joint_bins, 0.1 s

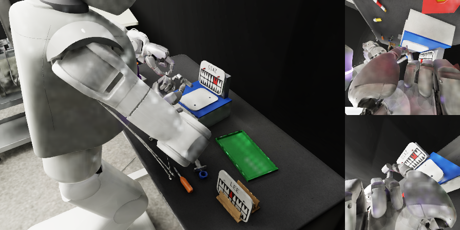R joints 52 -36 -10 98 108 37 -22, 398 16 227, 90 9 43, 18 -97 -17, 7, tips -44 -86 191, -43 -100 192, -30 -74 98, -9 -79 96, 11 -86 85. L joints 63 -67 2 96 -100 -16 18, 409 157 169, 6 -57 -82, 91 -31 28, 7, tips -44 87 191, -46 103 193, -25 80 101, -5 81 94, 14 86 83. Camera -126 -782 819, 40 66 -63, 86 -52 0

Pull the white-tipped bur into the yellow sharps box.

128 128 128 128 128 128 128 0 128 128 128 128 128 128 128 128 128 128 128 128 128 128 128 136 132 124 127 109 147 119 0 128 128 128 128 128 128 128 128 128 128 128 128 128 128 128
